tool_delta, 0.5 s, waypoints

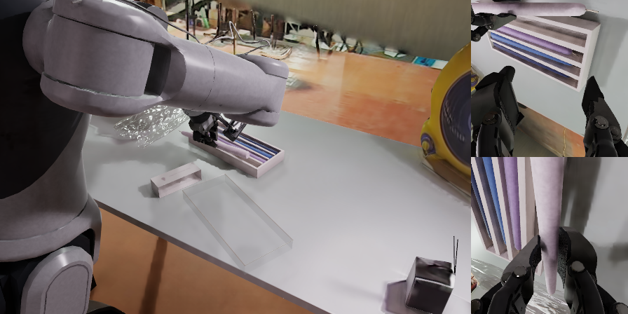R -70 603 939, 23 93 30, -52 38 -77, 16. L -143 530 1053, 44 81 -40, -61 59 53, 61. Camera 665, 0 57 82, 100 0 0

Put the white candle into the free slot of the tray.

R528478519505505514484 L500500500500500501499
